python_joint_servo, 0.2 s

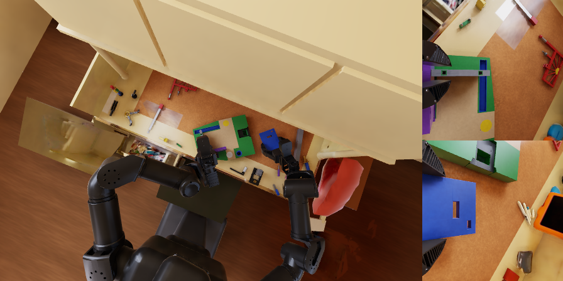R joints -58 -40 54 -77 -44 47 25, 648 -196 41, 51 47 -72, 68 -74 0, 86. L joints -113 25 -120 -120 167 -41 81, 476 102 137, 39 29 -87, 58 -82 -1, 21. Camera 413 46 1126, 11 4 -99, 38 -93 0
right.servo_j([-1.014, -0.706, 0.940, -1.338, -0.765, 0.814, 0.442])
right.gripper.move(0.086)
left.servo_j([-1.969, 0.442, -2.090, -2.091, 2.914, -0.714, 1.407])
left.gripper.move(0.021)

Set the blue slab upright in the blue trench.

right.servo_j([-1.018, -0.706, 0.937, -1.339, -0.765, 0.811, 0.441])
right.gripper.move(0.045)
left.gripper.move(0.022)
